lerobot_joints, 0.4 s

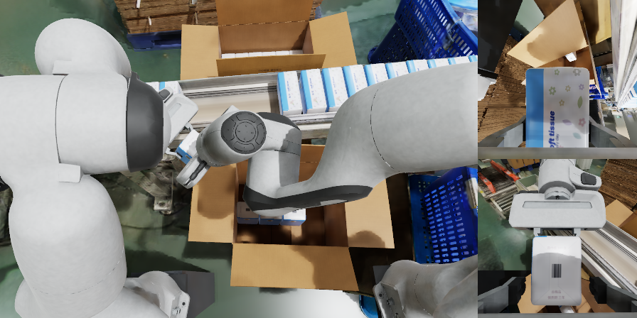R joints 31 17 22 -131 -35 171 77, 333 171 200, 26 34 -90, 79 -62 -1, 76. L joints -26 30 33 -126 -51 82 33, 375 227 144, -58 -73 -36, 78 -62 -1, 49. Camera 49 80 906, 35 1 -94, -4 -100 -3
{"right_j1.pos": 31.1, "right_j2.pos": 16.5, "right_j3.pos": 21.8, "right_j4.pos": -131.4, "right_j5.pos": -34.5, "right_j6.pos": 170.9, "right_j7.pos": 76.6, "right_grip.pos": 98, "left_j1.pos": -26.3, "left_j2.pos": 29.8, "left_j3.pos": 32.7, "left_j4.pos": -126.3, "left_j5.pos": -51.3, "left_j6.pos": 81.7, "left_j7.pos": 33.3, "left_grip.pos": 63}

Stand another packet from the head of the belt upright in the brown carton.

{"right_j1.pos": 35.2, "right_j2.pos": 19.6, "right_j3.pos": 17.1, "right_j4.pos": -129.4, "right_j5.pos": -39.4, "right_j6.pos": 172.4, "right_j7.pos": 81.0, "right_grip.pos": 51, "left_j1.pos": -26.3, "left_j2.pos": 29.8, "left_j3.pos": 32.7, "left_j4.pos": -126.3, "left_j5.pos": -51.2, "left_j6.pos": 81.6, "left_j7.pos": 33.3, "left_grip.pos": 57}
